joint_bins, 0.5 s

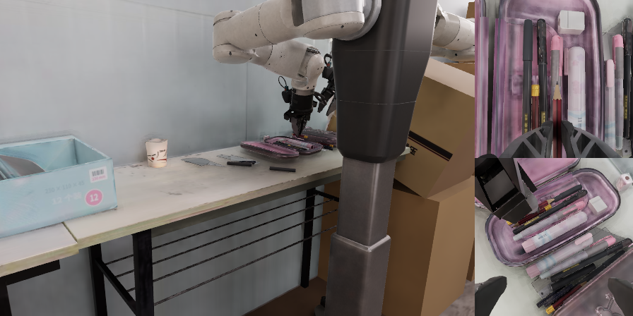R joints -155 -22 148 -132 34 47 49, 281 -283 142, 28 37 -89, 80 -60 0, 82. L joints 10 -88 12 -95 -154 -5 66, 319 -176 69, 22 -27 -94, -11 -96 25, 6. Camera -405 869 315, 68 -69 -26, -71 -70 1

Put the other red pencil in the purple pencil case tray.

128 128 128 128 128 128 128 255 140 116 137 147 136 128 118 58
